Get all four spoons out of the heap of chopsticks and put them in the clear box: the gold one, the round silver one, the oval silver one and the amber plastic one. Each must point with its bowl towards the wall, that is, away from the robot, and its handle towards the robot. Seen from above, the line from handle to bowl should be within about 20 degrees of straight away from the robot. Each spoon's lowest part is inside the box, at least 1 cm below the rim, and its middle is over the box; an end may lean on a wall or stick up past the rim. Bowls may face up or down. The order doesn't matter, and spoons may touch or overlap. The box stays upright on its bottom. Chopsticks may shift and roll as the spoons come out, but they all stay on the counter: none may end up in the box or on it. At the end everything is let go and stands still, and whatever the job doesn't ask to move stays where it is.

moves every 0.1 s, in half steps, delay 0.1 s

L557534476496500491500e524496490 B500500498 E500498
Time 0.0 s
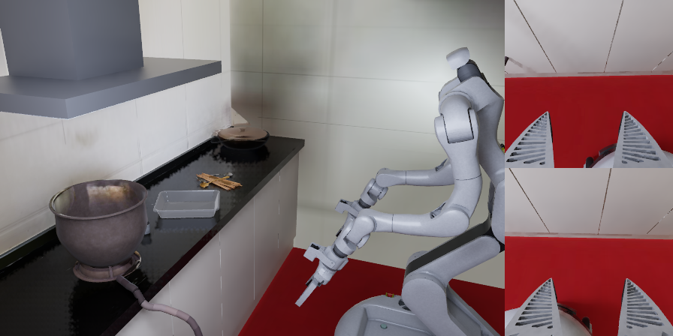C520 R594763713457589518537499593119e696654660 L545760608453586518538501592119e654653553 E500533

L686602422488500472500e576484468
L795640377482500458500e616468451
L705590414488500470500e579476467
L637550443492500482500e550480479
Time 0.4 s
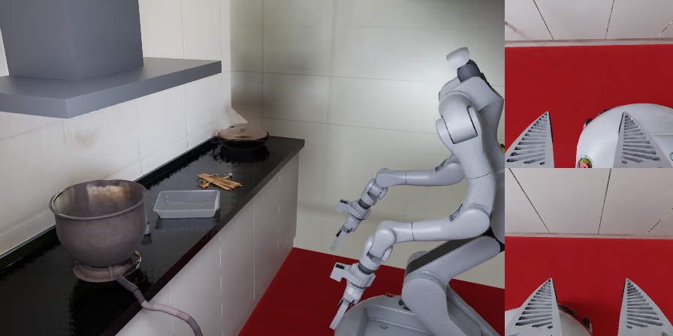C520 R594763713457589518537499593119e696654660 L585779592472595511538501592119e665650548 E500533

L568522471496500491500e526490489
L532510484
L504502498
hold
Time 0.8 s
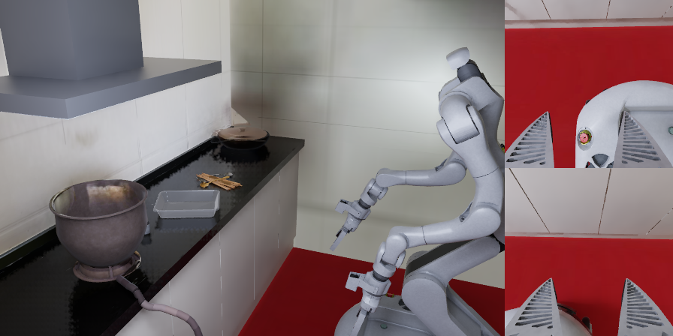C520 R594763713457589518537499593119e697654663 L593782588475596509538501592119e669649546 E500533

hold
R502488504499486503500
R503478507498474505500
R510474513500466500500
R510474513500462494500
R509472516501460491495
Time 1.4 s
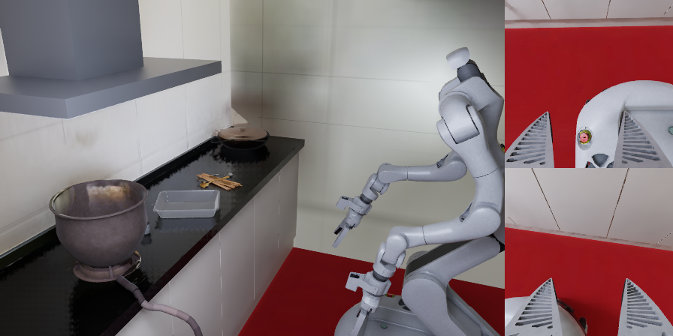C520 R595759714454589506515501599119e702654674 L593782588475596509538501592119e669649546 E500533

R504468520501462493495
R506470519501462493495
R506470519504462494500
R505470522504462494500
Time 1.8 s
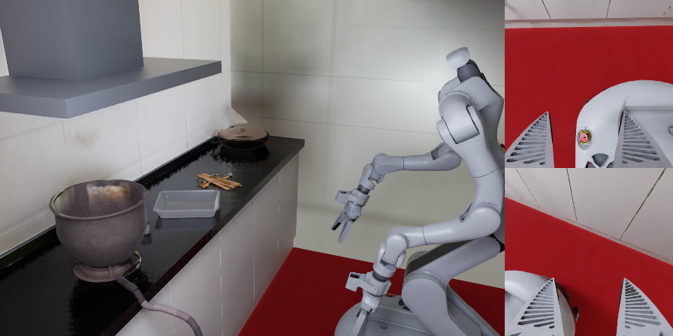C520 R597753716459591494488501599111e703651692 L593782588475596509538501592119e669649546 E500533

R501468519504460494500
R501468523504460494495
R502468525505462496495
R502468525507462495500
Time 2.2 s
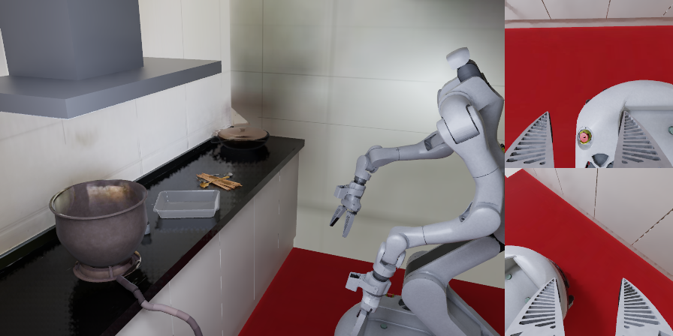C520 R598748718466593484460501592106e702645708 L593782588475596509538501592119e669649546 E500533

R502470521507462495500
R499468524505462496500
R501470523505462496500
R499468524507462497493
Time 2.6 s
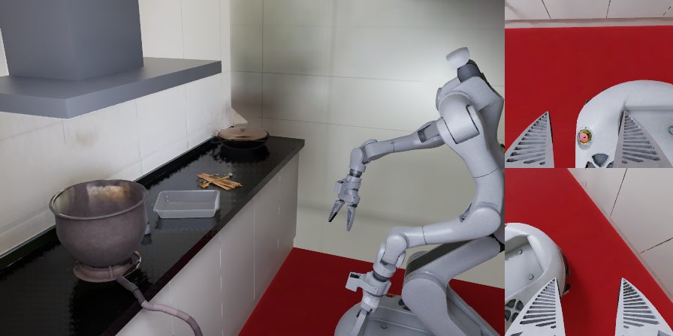C520 R600742720475595479437501578106e698639719 L593782588475596509539501592119e669649546 E500533

R500468520507462497493
R499468518507462497495
R499468518506462498500
R501468517506460498500
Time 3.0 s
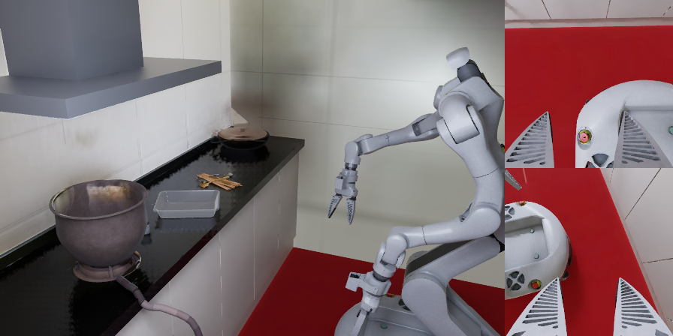C520 R600737723484596477418500557097e694633726 L593782588475596509539501592119e669649546 E500533

R501470517507460497500e475464534
R501470517507462497496e475462534
R493460525509464501496
R496464521509462501500
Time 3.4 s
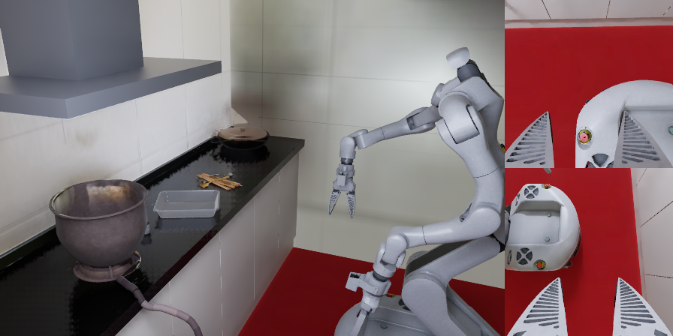C520 R601731726493597479406500533093e689627731 L593782588475596509539501592119e669649546 E500533

R504470514506460500500
R504470514506460500495e480468524
R505472513506462500495e480464526
R494462522507462501495
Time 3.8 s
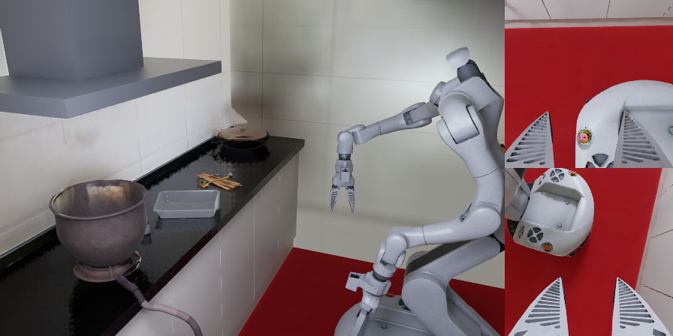C520 R603726728499598482400500505088e686623735 L593782588475596509539501592119e669649546 E500533

R497464519507462501500
R502470514507462501500
R505472513507460501500e490470517
R507472512507460501500e491466519
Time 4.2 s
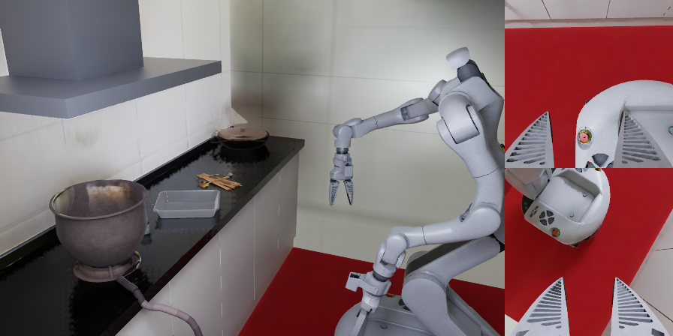C520 R605721730504599487403501477085e683618737 L593782588475596509539501592119e669649546 E500533

R492462518509462505500
R495468515507462506493
R505472511506460504493
R509472511505460502495
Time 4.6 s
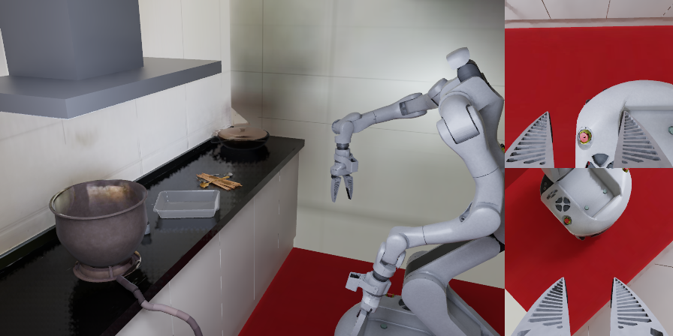C520 R604714734503600493412499452077e682613740 L593782588475596509539501592119e669649546 E500533

R508472510505460502500e497468514
R507474512506462504500e500464515
R492462516506462508500
R499468513505460507500
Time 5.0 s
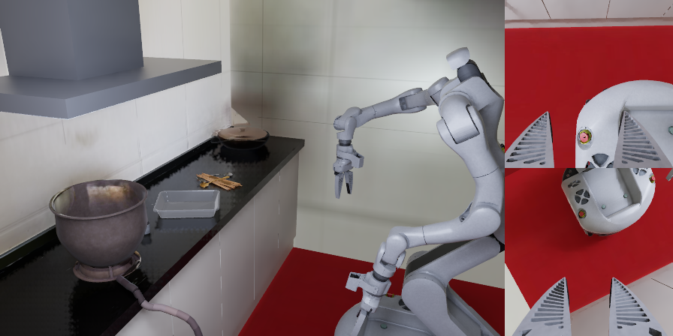C520 R605709736502600498429500430076e682609742 L593782588475596509539501592119e669649546 E500533

R506472508504460505500
R506472508504462505493
R502470510503462507493
R502470510503460507495
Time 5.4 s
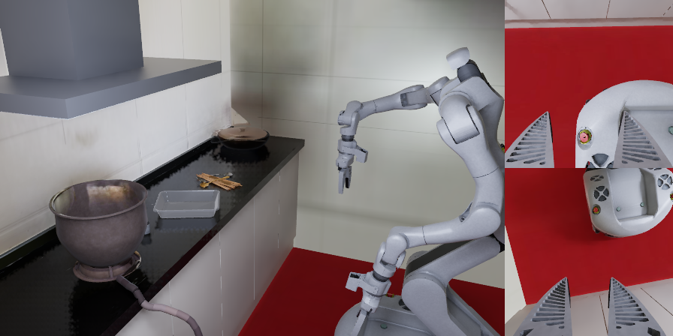C520 R606704739498600501451500413068e683605744 L593782588475596509539501592119e669649546 E500533

R504470509503460507500
R506470508502462506500e508474510
R508472510502462506500e509474507
R502466510501462508496
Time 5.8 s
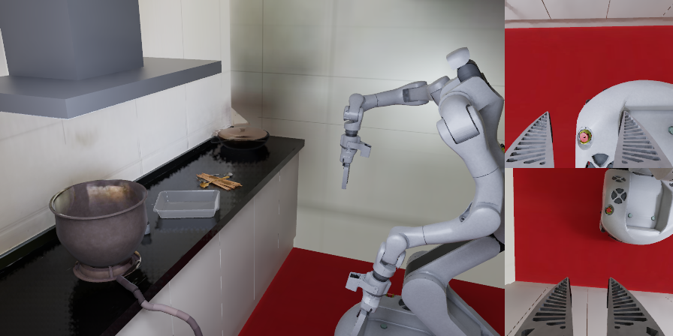C520 R606698741493600502477500403066e685601745 L593782588475596509539501592119e669649546 E500533

R508470508500462506496
R515476505500462504500
R517478504499462503500
R519480503497462503495
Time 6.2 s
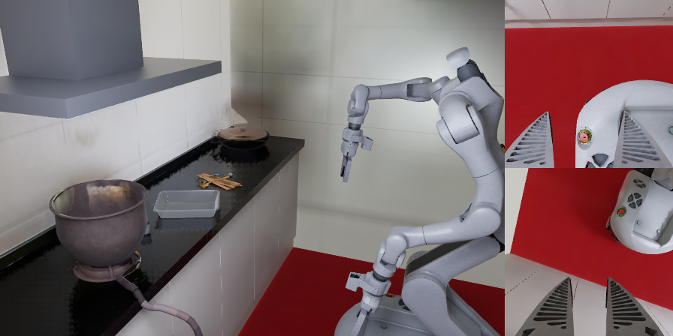C520 R607693744488599500505501400062e688597746 L593782588475596509539501592119e669649546 E500533

R509470505498460505495
R509468505498458505495
R505466502497458508500
R506478498498472505500
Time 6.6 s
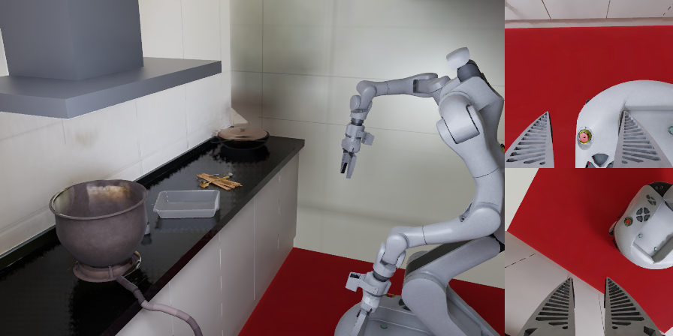C520 R605685747482598497530502405054e693594746 L593782588475596509539501592119e669649546 E500533

R528512484495488498500e517512495
R542536476494496492500
R521522489498498494500e498498501
R507508495e493494503
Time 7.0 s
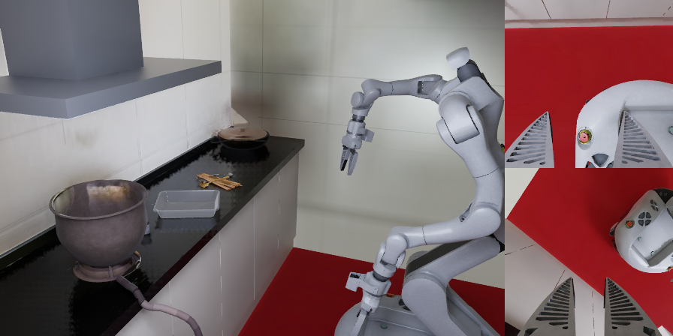C520 R609687745484599494535500406054e697595745 L593782588475596509539501592119e669649546 E500533

R496494500
R497496499
R507506495e493494503
Re493494503
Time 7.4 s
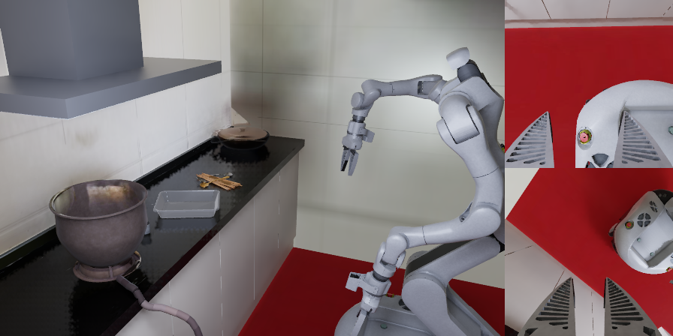C520 R609686745484598494535500406054e696595745 L593782588475596509539501592119e669649546 E500533

Re493492503
B505500501
B510500503
B515499504
B519499504
B521499504
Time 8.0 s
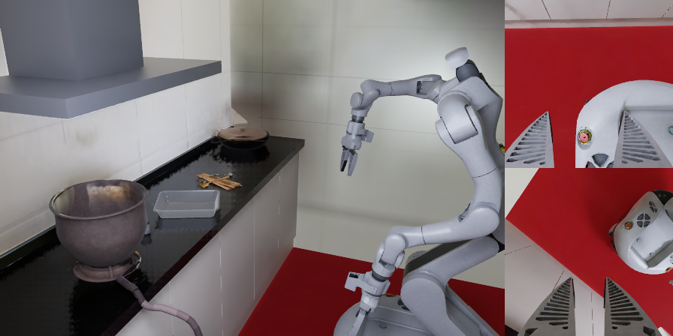C520 R607686746484598494536500407054e694595746 L591782589475596509538501592119e668649547 E500533

B522499505
B522499505
B522498505
B522498505
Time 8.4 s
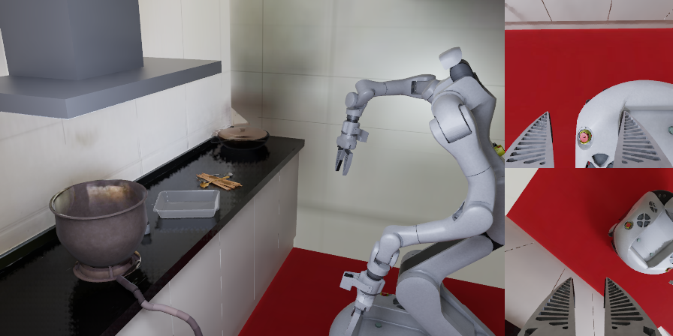C520 R601686747484598494536500407054e689595748 L587782590475596509537501593119e664649549 E500533

B522498505
B522498505
B522498505
B522498505
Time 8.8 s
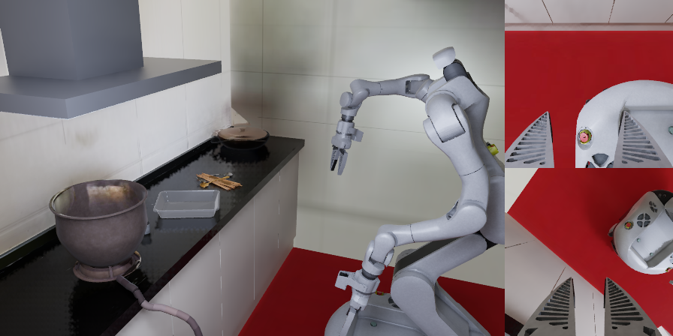C520 R595686748484598493537500407054e683595750 L583782591475596509536501593119e660649551 E500533

B522498505
B522497505
B522497505
B522497505
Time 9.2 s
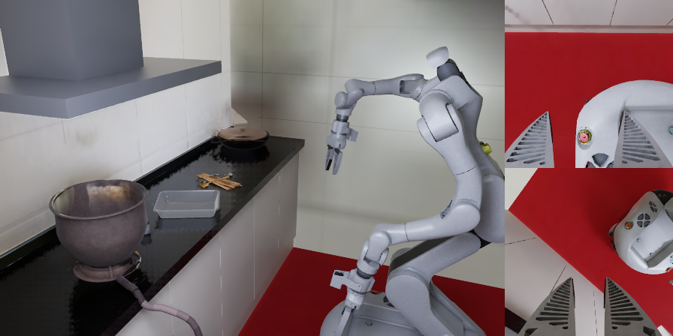C520 R589686750484598493538500408054e677595753 L579782592475596508536501593119e656649553 E500533

B522497505
B522497505
B522498504
B522498504
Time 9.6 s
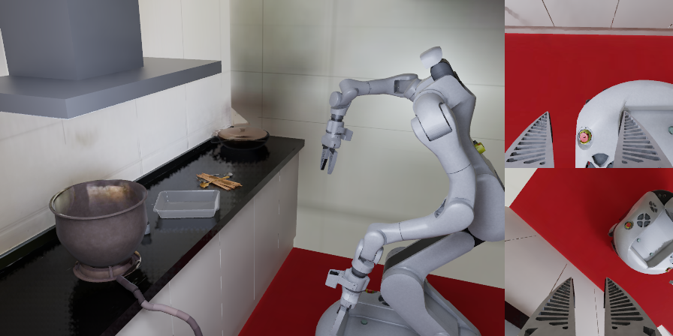C520 R584686751484598493539500408054e672595755 L575782594475596508535501594119e652649555 E500533

B522498505
B523498505
B523498505
B523498505
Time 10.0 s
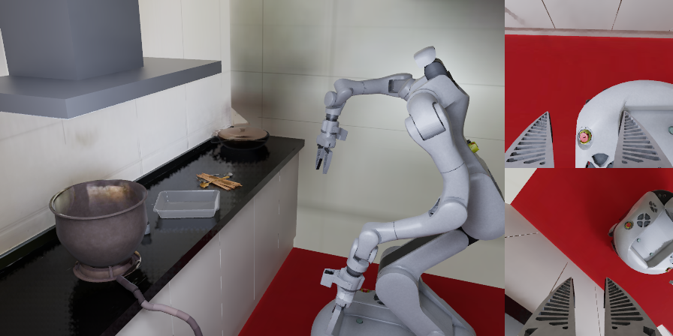C520 R578686752484598493540500408054e666595757 L570782595475596508534501594119e648649556 E500533

B522498505
B522498505
B522498505
B522498504
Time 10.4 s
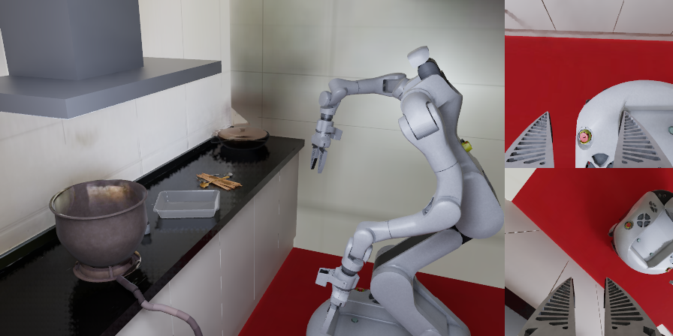C520 R572686753484598493541500409054e660595759 L566782596475597508533501594119e645649558 E500533

B522498505
B522498505
B522498505
B522498505
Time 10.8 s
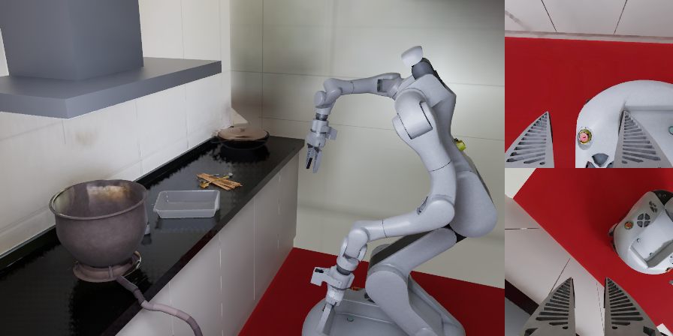C520 R566686755484598493542500409054e654595761 L562782597475597507532501595119e641649560 E500533

B522498505
B522498505
B522499505
B522499504
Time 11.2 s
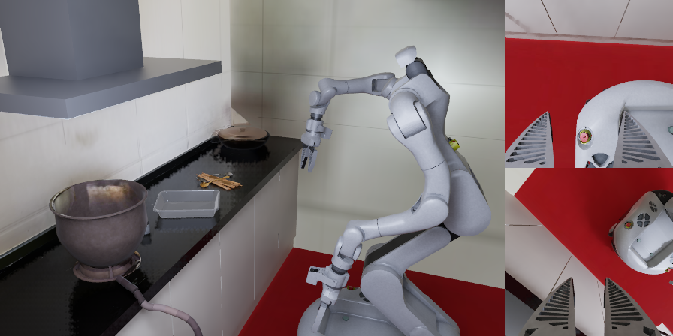C520 R561686756484598493543500410054e649595763 L558782598475597507531501595119e637649562 E500533

B522499505
B522499505
B523499505
B523499505
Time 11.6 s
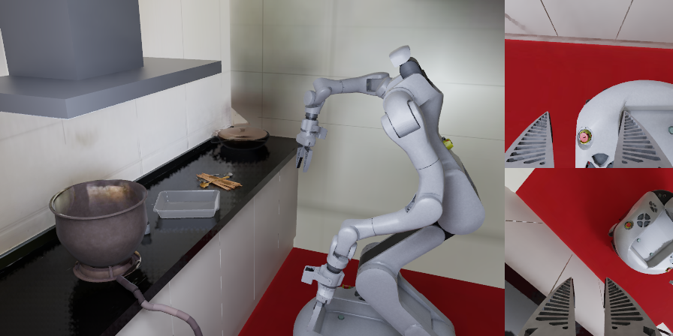C520 R555686757484598492543500410054e643595765 L554782600475597507530501595119e633649564 E500533

B523499505
B522500505
B522500504
B522500504
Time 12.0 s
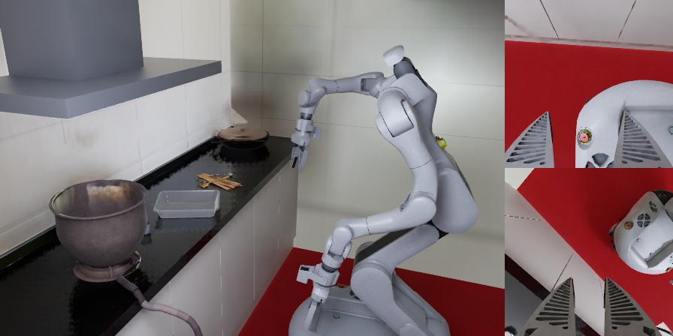C520 R549686758484598492544500410054e637595767 L549782601475597507529501596119e629649566 E500533

B522500505
B522501505
B523501505
B523501505
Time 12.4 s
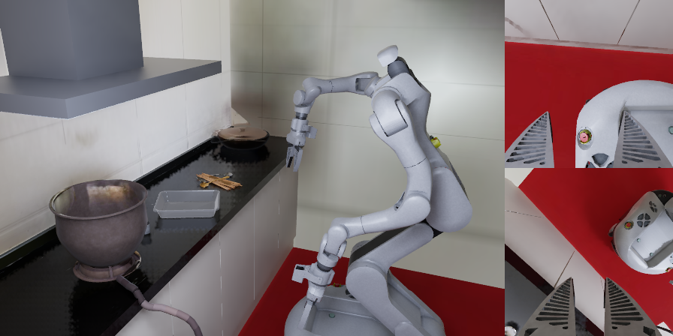C520 R544686759484598492545500411054e631595769 L545782602475597506528501596119e625649568 E500533

B523501505
B523501505
B522501505
B522501505
